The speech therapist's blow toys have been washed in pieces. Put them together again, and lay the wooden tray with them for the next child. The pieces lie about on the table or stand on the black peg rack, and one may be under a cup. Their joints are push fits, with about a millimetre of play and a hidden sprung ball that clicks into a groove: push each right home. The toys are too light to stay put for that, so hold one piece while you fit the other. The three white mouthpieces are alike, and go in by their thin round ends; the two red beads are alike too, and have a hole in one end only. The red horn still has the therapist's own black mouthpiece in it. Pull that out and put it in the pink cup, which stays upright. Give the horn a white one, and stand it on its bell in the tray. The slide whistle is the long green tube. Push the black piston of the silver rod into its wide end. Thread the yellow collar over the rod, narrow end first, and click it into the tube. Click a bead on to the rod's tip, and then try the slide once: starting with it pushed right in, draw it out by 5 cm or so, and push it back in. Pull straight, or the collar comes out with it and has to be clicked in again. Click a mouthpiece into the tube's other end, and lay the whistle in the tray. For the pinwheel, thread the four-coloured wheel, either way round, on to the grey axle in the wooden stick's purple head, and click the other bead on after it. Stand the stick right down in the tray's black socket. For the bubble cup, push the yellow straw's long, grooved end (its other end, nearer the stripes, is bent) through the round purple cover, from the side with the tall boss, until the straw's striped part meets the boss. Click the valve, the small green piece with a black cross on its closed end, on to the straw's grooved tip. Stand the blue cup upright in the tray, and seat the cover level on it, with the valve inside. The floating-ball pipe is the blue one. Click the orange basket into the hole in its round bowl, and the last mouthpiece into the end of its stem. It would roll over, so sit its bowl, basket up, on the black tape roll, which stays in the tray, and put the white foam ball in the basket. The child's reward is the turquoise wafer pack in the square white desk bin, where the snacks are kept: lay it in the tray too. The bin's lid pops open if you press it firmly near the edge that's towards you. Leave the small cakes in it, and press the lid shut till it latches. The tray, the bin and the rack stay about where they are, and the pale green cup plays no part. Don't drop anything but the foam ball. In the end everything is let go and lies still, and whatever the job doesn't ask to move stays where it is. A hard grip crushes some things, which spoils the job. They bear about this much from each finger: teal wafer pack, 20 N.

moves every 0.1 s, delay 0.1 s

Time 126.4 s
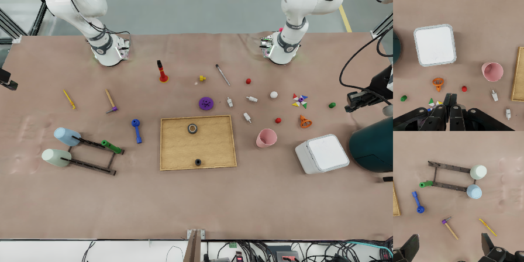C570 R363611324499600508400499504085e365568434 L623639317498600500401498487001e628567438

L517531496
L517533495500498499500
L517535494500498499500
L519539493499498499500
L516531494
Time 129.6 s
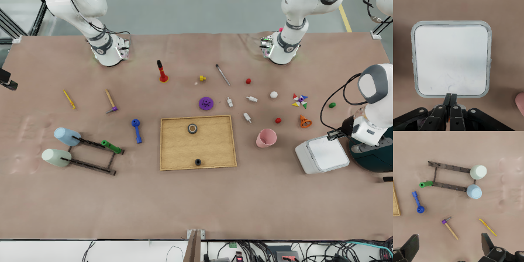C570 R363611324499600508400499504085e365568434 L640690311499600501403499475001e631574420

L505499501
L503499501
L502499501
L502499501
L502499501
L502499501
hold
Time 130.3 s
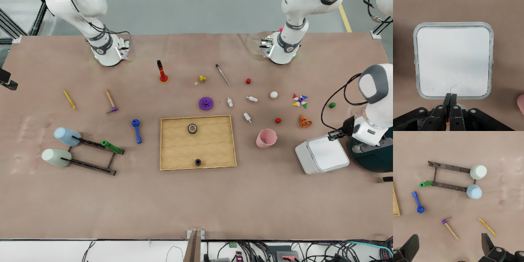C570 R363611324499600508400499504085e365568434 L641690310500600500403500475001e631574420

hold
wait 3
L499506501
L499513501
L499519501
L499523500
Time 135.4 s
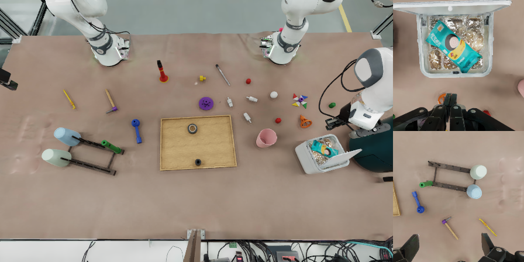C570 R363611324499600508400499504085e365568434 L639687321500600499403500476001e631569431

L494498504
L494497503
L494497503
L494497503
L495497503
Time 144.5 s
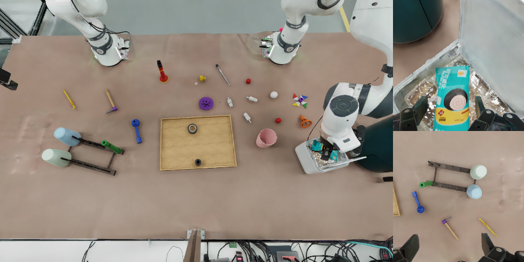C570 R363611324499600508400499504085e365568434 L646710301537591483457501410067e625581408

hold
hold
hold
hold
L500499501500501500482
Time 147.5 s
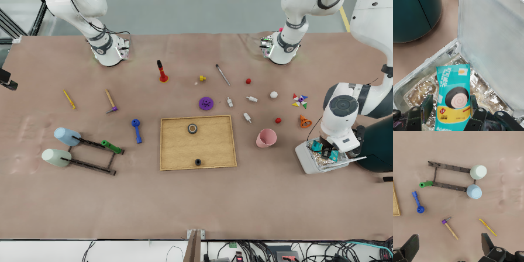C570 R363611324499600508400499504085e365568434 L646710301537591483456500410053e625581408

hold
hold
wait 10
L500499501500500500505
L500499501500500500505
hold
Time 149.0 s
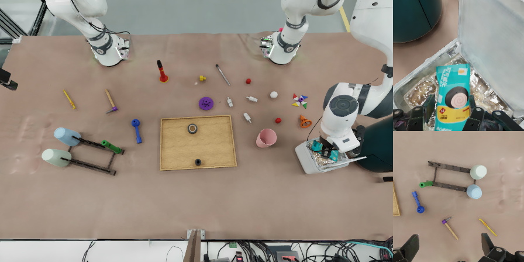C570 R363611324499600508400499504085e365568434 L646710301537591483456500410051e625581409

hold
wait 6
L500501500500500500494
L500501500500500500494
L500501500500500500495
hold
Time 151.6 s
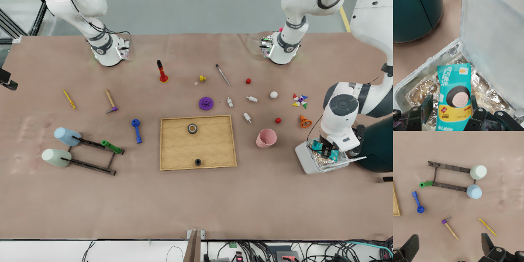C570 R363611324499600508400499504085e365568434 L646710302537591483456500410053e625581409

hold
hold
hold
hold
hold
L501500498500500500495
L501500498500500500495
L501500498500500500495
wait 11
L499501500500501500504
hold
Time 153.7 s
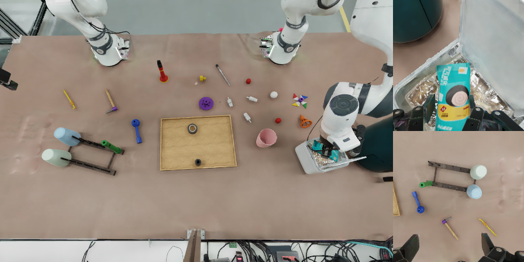C570 R363611324499600508400499504085e365568434 L646709301537591482457500410048e625581409

hold
hold
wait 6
L500500500500500500495
L500500500500500500495
hold
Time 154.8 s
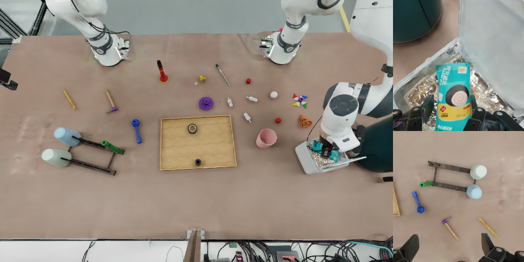C570 R363611324499600508400499504085e365568434 L646710301537591482456500410049e625581409

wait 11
L501496501
L501493501
L501486501
L501478501
L500469502
L499460504
L497456510
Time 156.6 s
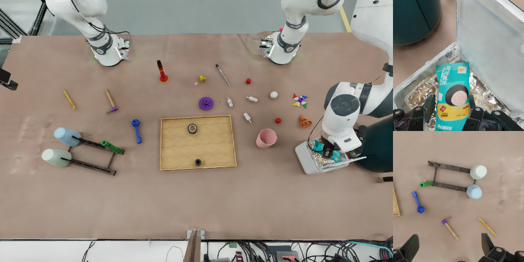C570 R363611324499600508400499504085e365568434 L646707300537591482456500410047e625580410

L494456516
L492459524
L490464531501499503500
L475473530502503504500
L461480525503508505500
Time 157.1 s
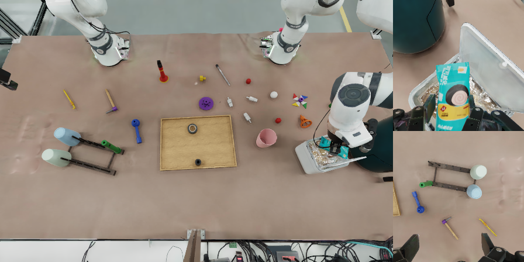C570 R363611324499600508400499504085e365568434 L646695302539590481455500411047e626576416

L449485520503511505500
L457489517503509505500
L457490515503509504500
L457489514503510504500
L452488513503511505500
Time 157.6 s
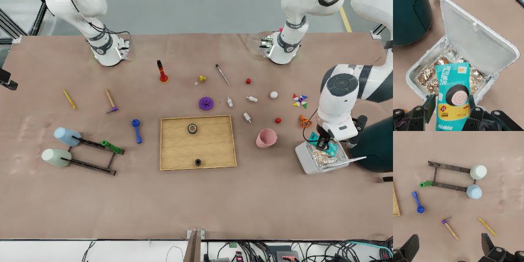C570 R363611324499600508400499504085e365568434 L632692304535591478444501417047e624573421

L460488514503508505500
L459487513503509504500
L458486513502510504500
L453485512502512504500
L461486512502509504500
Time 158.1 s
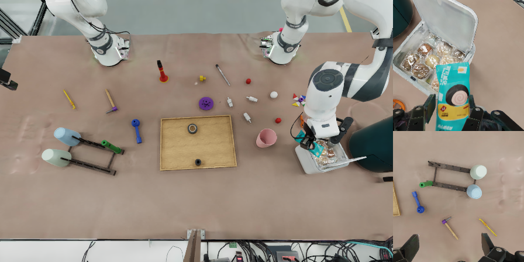C570 R363611324499600508400499504085e365568434 L617691304530592475433502426047e622573422

L459487511502509504500
L458488510502510504500
L453488509502512504500
L461488508501509504500
L459491506501509504500
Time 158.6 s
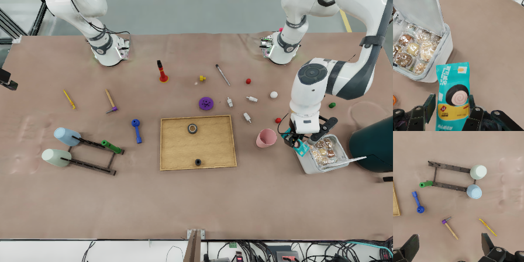C570 R363611324499600508400499504085e365568434 L602690306526593473422503437047e620573423

L457494505501510504500
L451497504501512504500
L460498502501510504500
L458505501501510504500
L457511499501511504500
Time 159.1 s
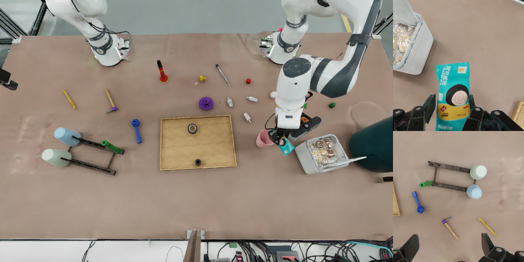C570 R363611324499600508400499504085e365568434 L588689308521593470414502448047e618573423

L453517498501512504500
L461514497501509503500
L461517496501510503500
L460518494500511502500
L456520494499513502500
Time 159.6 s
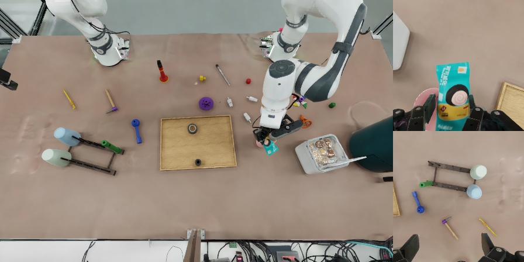C570 R363611324499600508400499504085e365568434 L575695309515594468408501460047e614575420

L464516494499510501500
L463517493498511501500
L462517492498512500500
L458519492497514501500
L465515493498511501500
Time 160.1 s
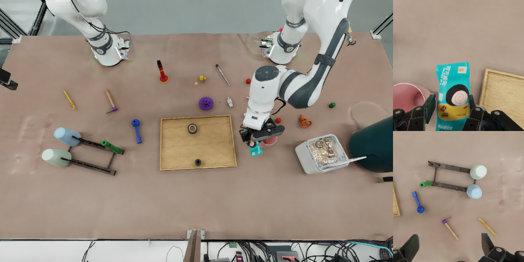C570 R363611324499600508400499504085e365568434 L562703309509594466403500474047e610579415

L463517493498511501500
L462518493498512500500
L457519492497513500500
L464515493497510500500
L463518493497511500500
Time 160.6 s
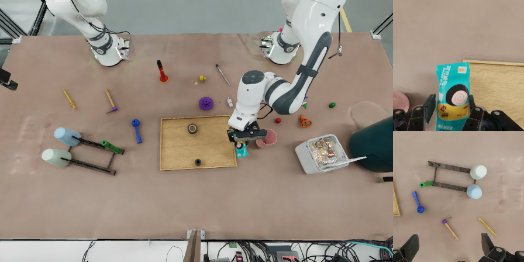C570 R363611324499600508400499504085e365568434 L549711309504593464401500489047e606584409

L463520492497512500500
L463521491497512501500
L466524491497511501500
L471524491497510500500
L477519491497508500500
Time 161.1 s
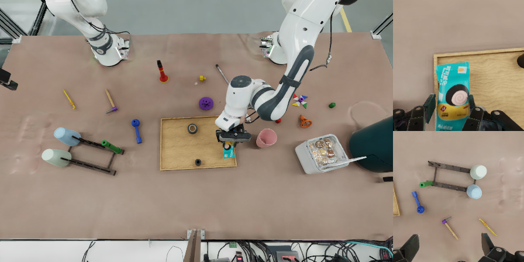C570 R363611324499600508400499504085e365568434 L537720310499592462400500503047e600591404

L484516490497505500500
L489513490497503501500
L493510490497502501500
L495508492
L495506492
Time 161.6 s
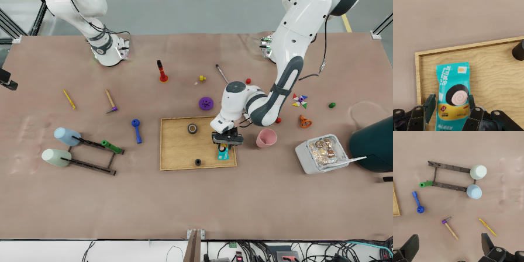C570 R363611324499600508400499504085e365568434 L533727309497592461400501510047e597596401

L495504493
L495503493
L495503493498498501500
L495502494498498501500
L495502494498498502500
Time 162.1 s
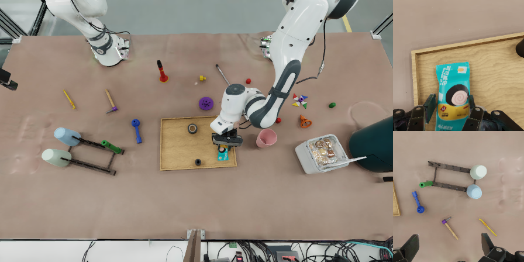C570 R363611324499600508400499504085e365568434 L533730309497592461401501511047e596598400

L495501494498498502500
L495501494498498502500
L496501495
L496501495
L496501495
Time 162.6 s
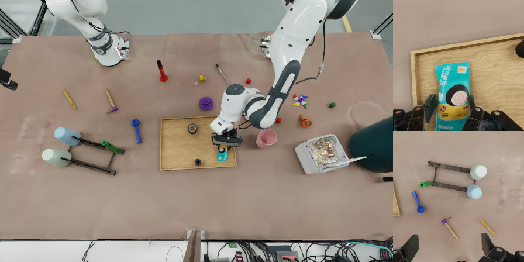C570 R363611324499600508400499504085e365568434 L533731309497592461401501511047e595598400

L496501495
L496501495
L496501495
L497501497
L498501498
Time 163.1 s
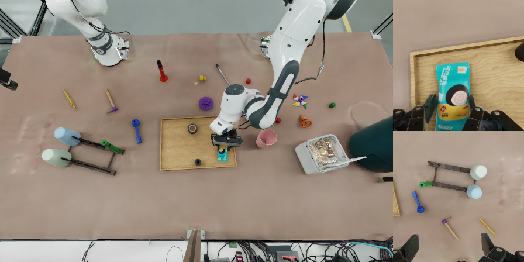C570 R363611324499600508400499504085e365568434 L532731308496591460400500509047e595599400

hold
hold
hold
L499500499500500500516
L499500500500500500516
L500500500500500500514
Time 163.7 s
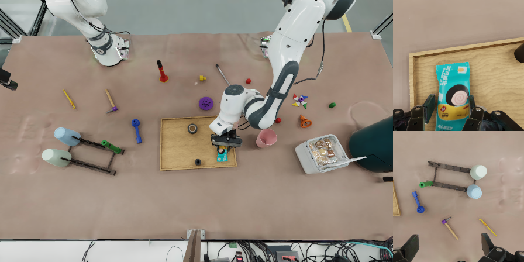C570 R363611324499600508400499504085e365568434 L532731307496591459400500509054e594599400

hold
L500498500
L500496499
L500495499
L500494499
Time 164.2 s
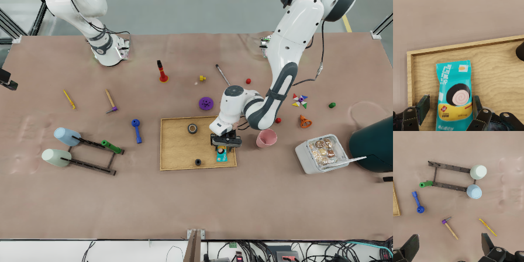C570 R363611324499600508400499504085e365568434 L532732308496591460400500509062e594600400

L500494499
L500495499
L500495499
L500489502
L501482504
L501472508
L502463511
L504455516
L507451521
L524454518503498499460
L539459514506497499460
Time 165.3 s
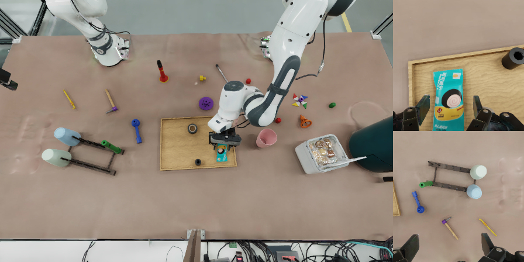C570 R363611324499600508400499504085e365568434 L529723307495590457400499510061e596596402

L552464509508496499460
L546474509507498499460
L546475509507498500472
L544476511508498500482
L545473511509498500500
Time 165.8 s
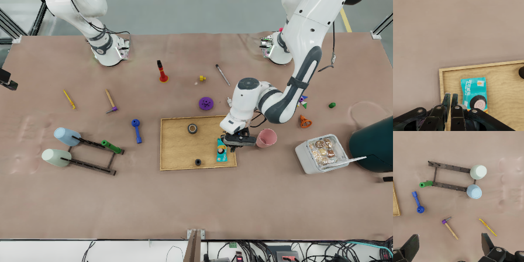C570 R363611324499600508400499504085e365568434 L542715303496591460400498505002e604590404

L536476512507499500500
L539474512507499500500
L540473512507498500500
L545471512508498500500
L536475513507499500500
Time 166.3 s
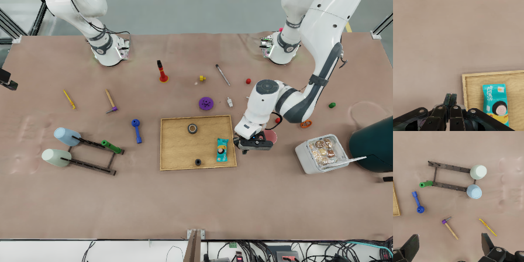C570 R363611324499600508400499504085e365568434 L555709299497593464400497501000e611586405

L538474513507499500500
L538474513507499500500
L542473512508499500500
L533476514507500500500
L535475513507499501500
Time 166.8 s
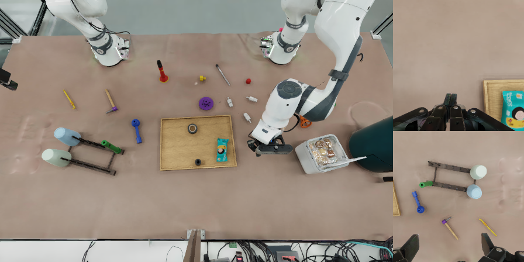C570 R363611324499600508400499504085e365568434 L568703296498595469400497497000e617583407

L535474512507499501500
L539472510508499501500
L530476511507500501500
L530474509507500501500
L530474508507500502500
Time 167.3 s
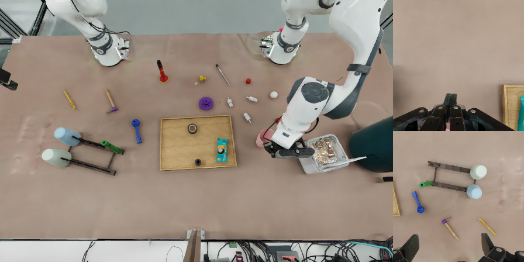C570 R363611324499600508400499504085e365568434 L582697293500596473400498493000e622581409

L534472506507499502500
L526475507506500502500
L527474506506500502500
L528474507507500503500
L532472505508500503500
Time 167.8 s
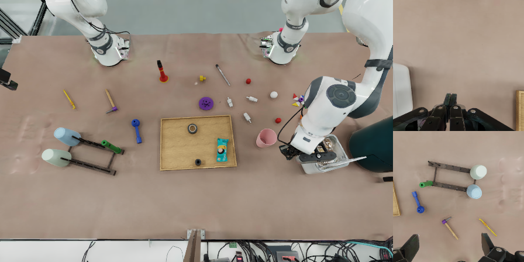C570 R363611324499600508400499504085e365568434 L595692290501597477401499489000e625580410

L524475507506500503500
L526474506506500503500
L526474506507500504500
L530472505508500504500
L523476505506501504500
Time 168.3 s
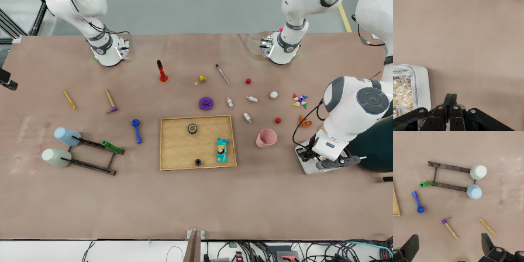C570 R363611324499600508400499504085e365568434 L608685287502598482401499484000e628580410

L524476503506501504500
L524477502506500504500
L528476500507500504500
L518481500506501505500
L519481498506501506500
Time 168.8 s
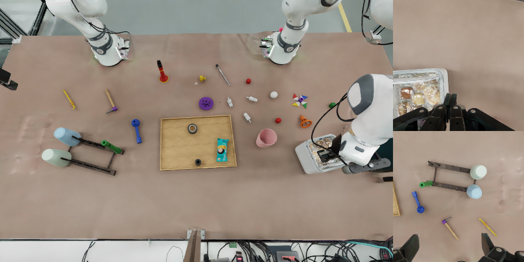C570 R363611324499600508400499504085e365568434 L622678285504599487402502480000e631580410

L520482496506501506500
L526480494507501506500
L517484495505501506500
L519483494505501506500
L520483494506501507500
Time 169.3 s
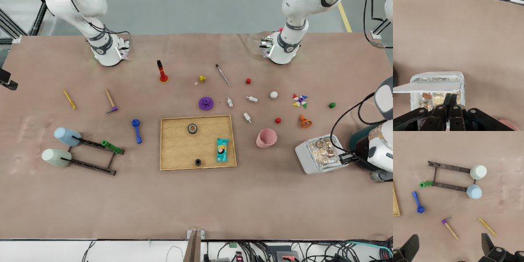C570 R363611324499600508400499504085e365568434 L635672282505599491403503476000e634583407

L525480493507501507500
L516483494505502507500
L518493492505502507500
L517503492505502507500
L515507493505502507500
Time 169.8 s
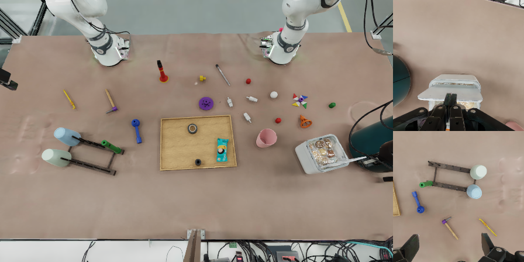C570 R363611324499600508400499504085e365568434 L647668279506600496404505472000e637587402

L507514495504502507500
L497517498503503507500
L490517501502504507500
L487513503501505507500
L487507502500505506500
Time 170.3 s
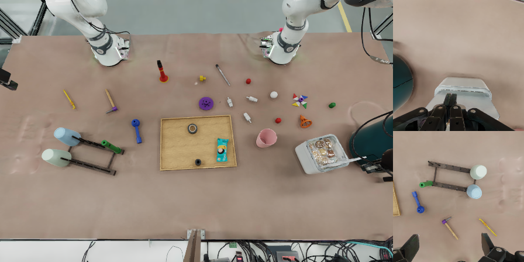C570 R363611324499600508400499504085e365568434 L653676277506600500405505470000e639593396

L487504504500504506500
L487503505500504506500
L488504506501504506500
L488506506501504506500
L488507506500504506500
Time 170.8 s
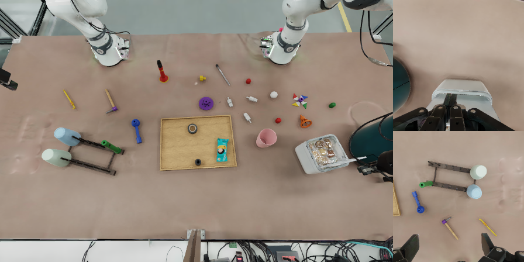C570 R363611324499600508400499504085e365568434 L653680276505600500405505470000e640595395

L488506506500504506500
L488502507500504506500
L488499508501504506500
L489496508500504506500
L489495508500504506500
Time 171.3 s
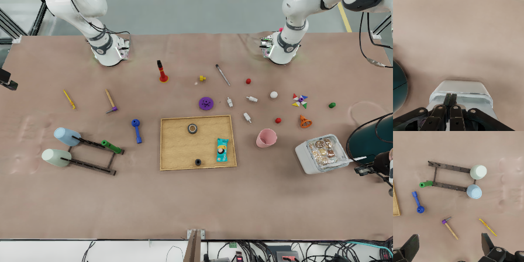C570 R363611324499600508400499504085e365568434 L653683275505600500405505471000e640595395

L489495508500504506500
L489495508501504506500
L489495508501504506500
L489495508501504506500
L489495508501504506500
L489495508501504506500
L490495508501503505500
L493495508501502503500
L496495508
L496495508
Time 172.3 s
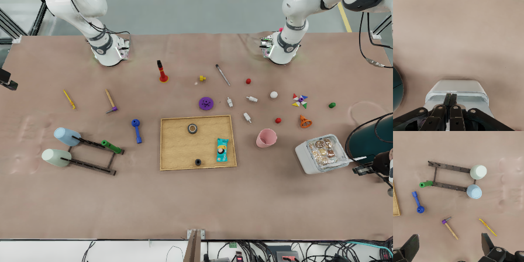C570 R363611324499600508400499504085e365568434 L651683275501600500404501473000e640595395

L496495508
L496495508
L497495508
L498496506
L499498504
L499499503
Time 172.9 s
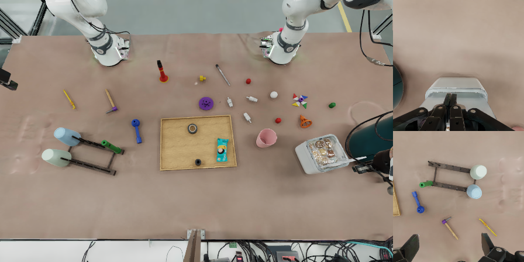C570 R363611324499600508400499504085e365568434 L650681277501600500404501474000e640594396

hold
hold
hold
L498501509
L495501517
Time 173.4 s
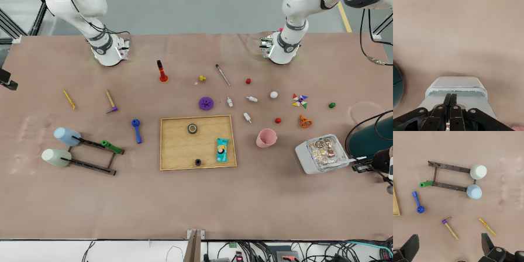C570 R363611324499600508400499504085e365568434 L650681278501600501404501474000e640592397

L493501527
L491501533
L490502538
L489503540
L489507541
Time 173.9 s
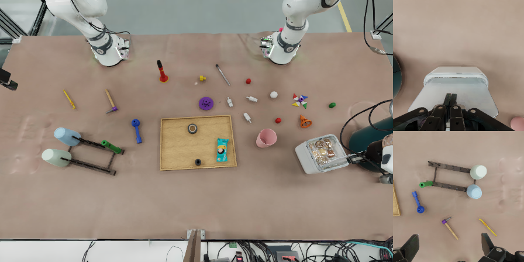C570 R363611324499600508400499504085e365568434 L648682287500600502403501474000e639587403

L489509540
L490513538
L490516536
L491520532
L491523529
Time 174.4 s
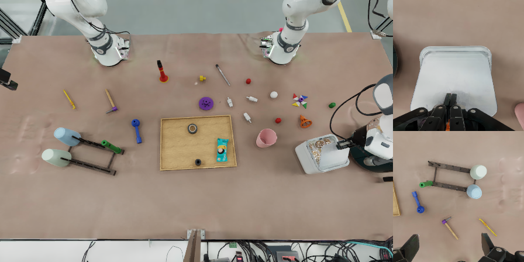C570 R363611324499600508400499504085e365568434 L644687301500600502403501475000e637578413

L492524523
L493524518
L495520511
L496517505497498500500
L497513501498498500500
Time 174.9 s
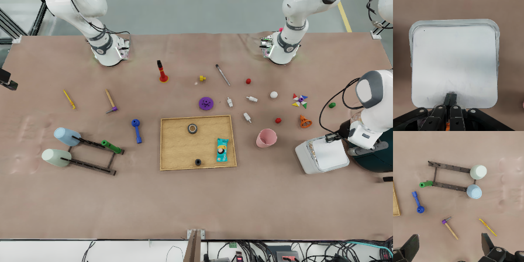C570 R363611324499600508400499504085e365568434 L642697310500600502403501476000e636576416

L497511499498498500500
L498508497
L498507495498498500500
L499506493498498500500
L499506493498498500500
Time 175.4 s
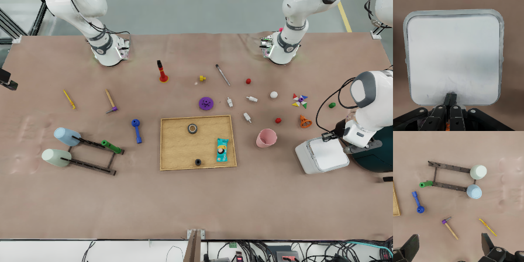C570 R363611324499600508400499504085e365568434 L642700313500600502403500476000e636576416

L499507492
L499508492
L499508492
L499509491
L499510491
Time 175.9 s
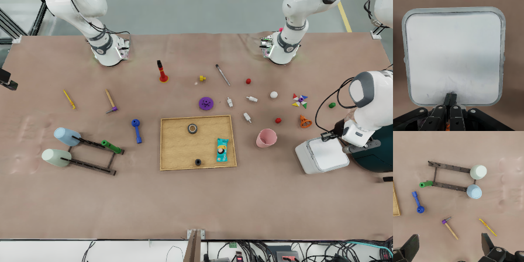C570 R363611324499600508400499504085e365568434 L641701313500600502403500476000e636576416

L499511490
L499512490
L499512489
L499513489
L499514489
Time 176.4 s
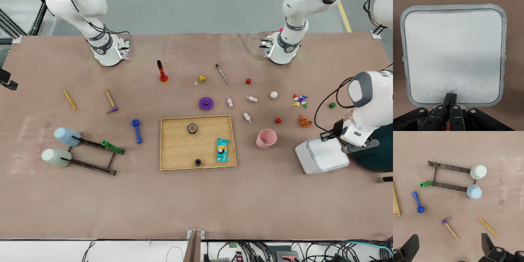C570 R363611324499600508400499504085e365568434 L641702313500600501403500476000e636576417

L499513488
L499513488
L499513488
L499513488
L499513488
L499513488
L499513488
L499513488
L499513488
L499513488
L499513488
L499513488
L499509488
L499505488
L499499488
L499492488
L499481488
L499469488
L499459489
L499452490
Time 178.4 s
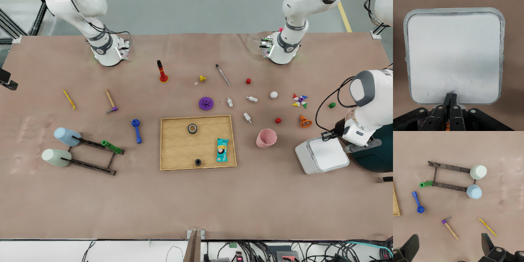C570 R363611324499600508400499504085e365568434 L642699313500600501403500475000e635575418

L498463491
L498475492
L498488491
L498496491
L498498490
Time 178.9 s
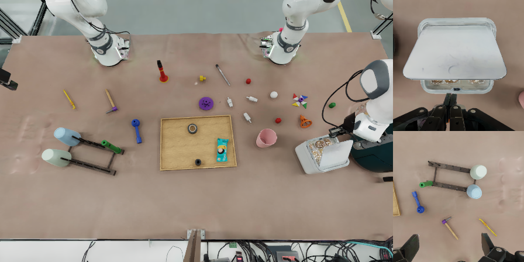C570 R363611324499600508400499504085e365568434 L642689313500600500403501475000e634573422

L498498490
L498498490
L498498490
L498498490
L498498490
